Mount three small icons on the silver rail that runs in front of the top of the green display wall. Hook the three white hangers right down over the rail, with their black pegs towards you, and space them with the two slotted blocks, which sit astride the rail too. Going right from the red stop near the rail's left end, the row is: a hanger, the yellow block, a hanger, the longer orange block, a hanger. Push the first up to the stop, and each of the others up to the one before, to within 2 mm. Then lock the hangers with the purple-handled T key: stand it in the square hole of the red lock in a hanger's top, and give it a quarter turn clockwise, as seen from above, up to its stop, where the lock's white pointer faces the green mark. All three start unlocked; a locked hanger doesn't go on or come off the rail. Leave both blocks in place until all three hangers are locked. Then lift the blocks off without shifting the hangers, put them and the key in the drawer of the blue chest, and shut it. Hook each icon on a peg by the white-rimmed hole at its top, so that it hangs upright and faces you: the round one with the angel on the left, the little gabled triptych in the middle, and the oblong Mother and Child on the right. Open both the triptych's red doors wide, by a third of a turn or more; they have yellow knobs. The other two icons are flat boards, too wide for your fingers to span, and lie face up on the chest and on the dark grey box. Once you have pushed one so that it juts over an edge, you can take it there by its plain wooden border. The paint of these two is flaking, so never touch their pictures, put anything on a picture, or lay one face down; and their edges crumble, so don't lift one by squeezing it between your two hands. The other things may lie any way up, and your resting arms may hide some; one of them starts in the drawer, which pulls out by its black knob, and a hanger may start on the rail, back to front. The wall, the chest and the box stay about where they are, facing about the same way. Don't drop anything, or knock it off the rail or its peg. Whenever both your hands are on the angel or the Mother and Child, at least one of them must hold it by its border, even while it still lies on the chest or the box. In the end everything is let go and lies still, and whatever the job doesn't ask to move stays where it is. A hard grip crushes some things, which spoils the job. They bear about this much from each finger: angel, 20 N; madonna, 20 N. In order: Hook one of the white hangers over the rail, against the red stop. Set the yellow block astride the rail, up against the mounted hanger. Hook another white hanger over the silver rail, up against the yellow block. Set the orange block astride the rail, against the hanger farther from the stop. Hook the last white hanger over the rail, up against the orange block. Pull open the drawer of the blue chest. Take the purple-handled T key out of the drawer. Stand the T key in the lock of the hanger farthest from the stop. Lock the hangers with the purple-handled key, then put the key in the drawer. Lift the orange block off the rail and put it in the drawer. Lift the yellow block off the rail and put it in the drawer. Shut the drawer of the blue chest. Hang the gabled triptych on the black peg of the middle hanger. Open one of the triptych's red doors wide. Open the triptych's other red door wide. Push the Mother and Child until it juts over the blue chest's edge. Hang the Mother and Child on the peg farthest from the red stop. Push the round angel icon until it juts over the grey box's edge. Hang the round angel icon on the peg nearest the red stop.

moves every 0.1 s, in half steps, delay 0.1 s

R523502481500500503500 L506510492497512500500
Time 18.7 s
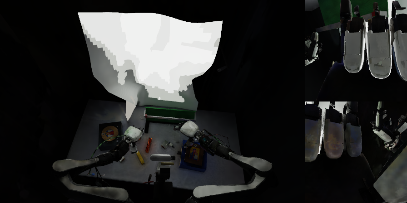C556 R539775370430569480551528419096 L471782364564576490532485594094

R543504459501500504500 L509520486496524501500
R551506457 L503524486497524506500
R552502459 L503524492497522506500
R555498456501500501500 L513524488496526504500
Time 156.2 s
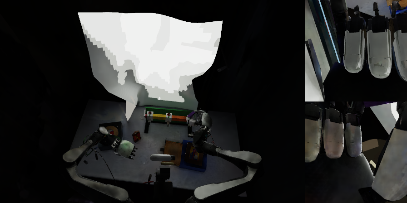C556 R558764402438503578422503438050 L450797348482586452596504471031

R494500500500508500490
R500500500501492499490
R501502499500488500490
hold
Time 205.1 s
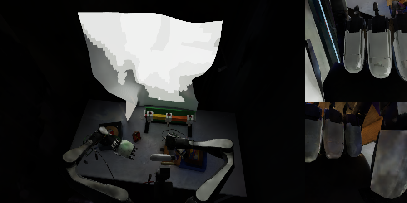C556 R531805347472579445483440422015 L450797348482586452596504471032

R499514501
R499514501
R500518500
R500514500
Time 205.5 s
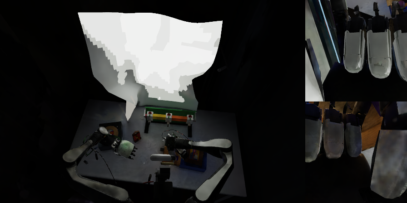C556 R531808347471578444483439423015 L450797348482586452596504471032

R500510500
R497508500
R499510501
R499510501
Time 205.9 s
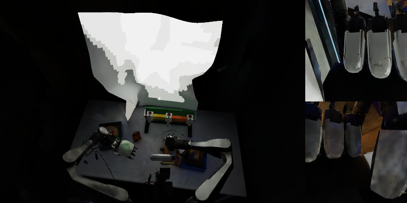C556 R532810347472578444483439423015 L450797348482586452596504471032

R499506499500500500515
R499502499500500500515
R497500500500500500512
R497500500500500500507
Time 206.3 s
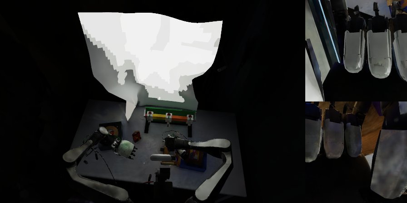C556 R532811348471578444483439423017 L450797348482586452596504471032

R497502500500500500506
R500500500500500500505
R500500500500500500505
R500500500500502500505
hold
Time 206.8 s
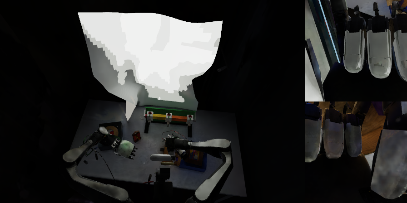C556 R531811347471578444483439423020 L450797348482586452596504471032

hold
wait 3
R501498507
R504496513
R504494516
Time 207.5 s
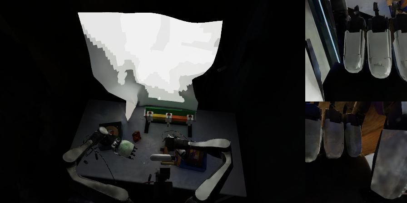C556 R532811348471578444482439423020 L450797348482586452596504471032

R501494518
R501490518
R502484517
R502472517
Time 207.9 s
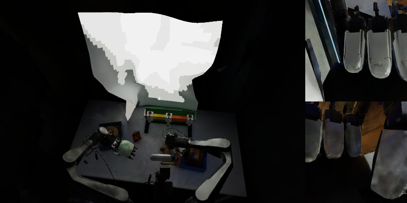C556 R532810351472578444483439423021 L450797348482586452596504471032

R504462518
R504446527510498499500
R502432531518498496500
R502416542524496496511
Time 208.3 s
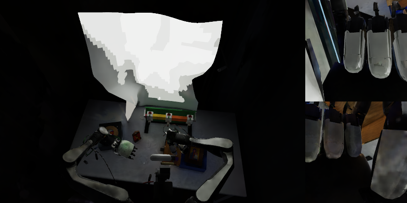C556 R533803354471579445482440422021 L450797348482586452596504471032

R499406545524494496511
R501402557527494496509
R503402561527496496507
R501406565526496498506
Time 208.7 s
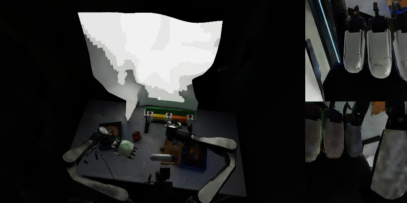C556 R533784366477589461483457411026 L450797348482586452596504471032

R503408569524496496505
R504414576526496498505
R506420585528498498505
R507442579526498498505
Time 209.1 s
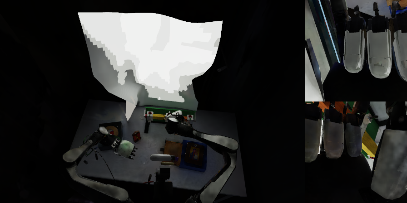C556 R535766380481595477486474405027 L450797348482586452596504471032

R507464565520496498500
R504480551516496499500
R505486540513498499500
R506494533511498497500
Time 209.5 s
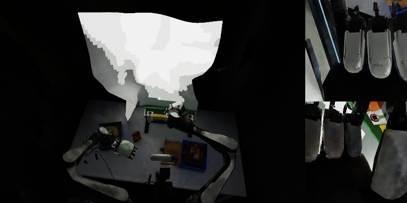C556 R536759392483598490487488402027 L450797348482586452596504471032

R506504527509498497500
R504510521507498499500
R505510517506498500500
R504506516504498499500
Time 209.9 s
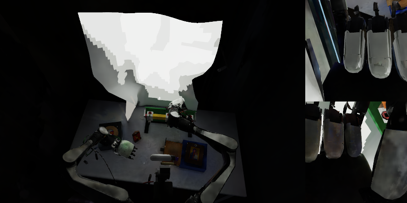C556 R537759397485599496489494401027 L450797348482586452596504471032

R505506514504498499500
R505506514504498499500
R504506513506498500500
R504504510
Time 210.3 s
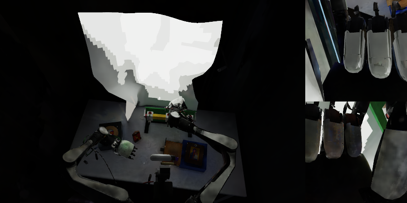C556 R538760400486599499490498401028 L450797348482586452596504471032

R504504504
hold
hold
hold
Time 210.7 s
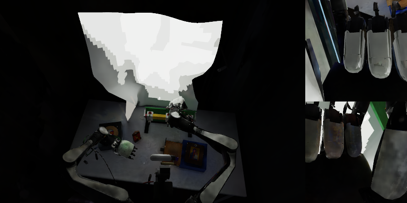C556 R538760401486599501490499400028 L450797348482586452596504471032

hold
R501516499
R501528499
R501534499
R501520499
R500516500
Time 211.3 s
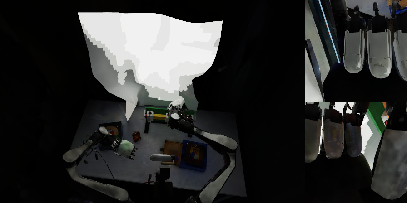C556 R539765401485599500490499401028 L450797348482586452596504471032

R500514500
R499518499
R499516499
R499516499
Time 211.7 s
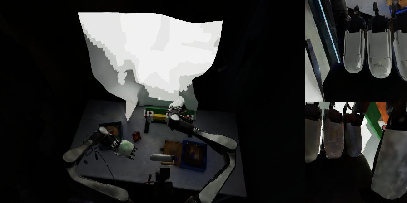C556 R539768401485599501490499401028 L450797348482586452596504471032

R500516500
R500512500
R500506500500500497470
R499500501501500499470
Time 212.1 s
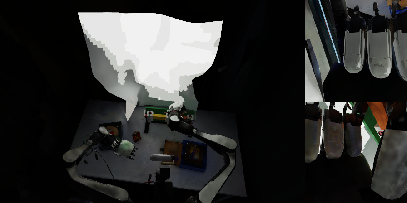C556 R539771401486599500490499401024 L450797348482586452596504471032

R497500500500500500483
R499500499500500500485
R499500499500500500485
R499500499500500500485
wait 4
R500490500
R500482500
R501476501
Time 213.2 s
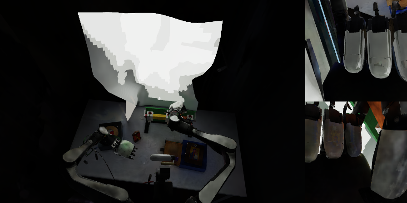C556 R539770401486599501490499401018 L450797348482586452596504471032

R501474501
R500474503
R500474503
R501474501
